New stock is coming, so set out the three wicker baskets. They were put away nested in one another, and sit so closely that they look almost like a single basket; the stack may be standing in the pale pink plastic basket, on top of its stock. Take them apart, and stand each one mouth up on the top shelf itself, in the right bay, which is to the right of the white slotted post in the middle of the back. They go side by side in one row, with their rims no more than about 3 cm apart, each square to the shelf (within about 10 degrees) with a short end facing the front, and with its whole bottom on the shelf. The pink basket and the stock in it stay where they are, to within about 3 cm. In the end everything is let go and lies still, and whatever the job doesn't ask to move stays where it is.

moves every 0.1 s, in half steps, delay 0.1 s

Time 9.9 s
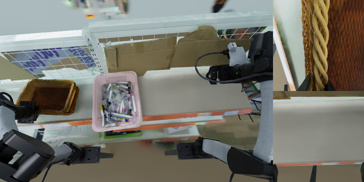C564 R585620328497588548600500506098 L369665306488593534504466594013

L477414519515500517490
L487450511509500510490
L490458509510500508490
L487456511509500510490
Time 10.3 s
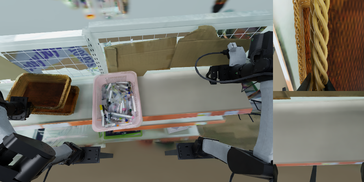C564 R585620328497588548600500506098 L367657307486592536505464593013

L485456511511500511490
L490462509510500508490
L494474506508500506490
L498484504
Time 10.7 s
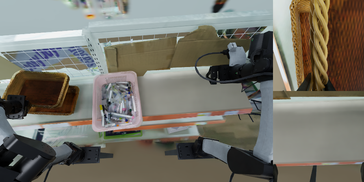C564 R585620328497588548600500506098 L366653308482590539506462592013

L500492504
L500496504
L500498504
hold
hold
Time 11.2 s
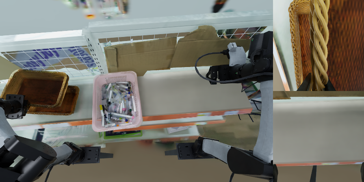C564 R585620328497588548600500506098 L366652308481590540507461592013

hold
hold
hold
hold
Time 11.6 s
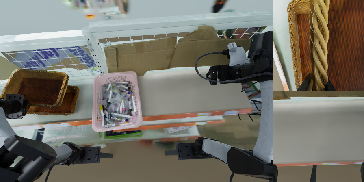C564 R585620328497588548600500506098 L366652309482590541507460591013

hold
L530502500498510500490
L562502499498518500490
L560506497498518498490
L575522492492522494490
L583538490488526491490
